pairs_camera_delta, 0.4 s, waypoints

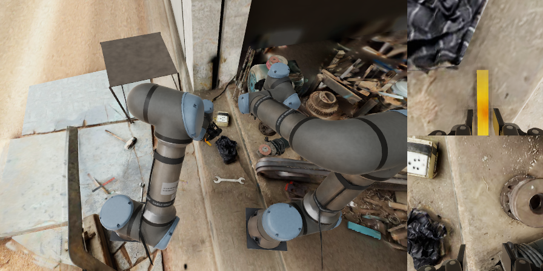R 286 -96 1081, -2 50 86, 100 -5 5, 45. L 9 17 1263, -1 50 86, -74 57 -34, 26. Camera 1073, 2 -50 -87

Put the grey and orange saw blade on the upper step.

R: position x=+0 y=+0 z=+0 grip=-1 | L: position x=+0 y=-2 z=-4 rotation rx=-0.2 ry=+0.0 rz=+0.0 grip=+1
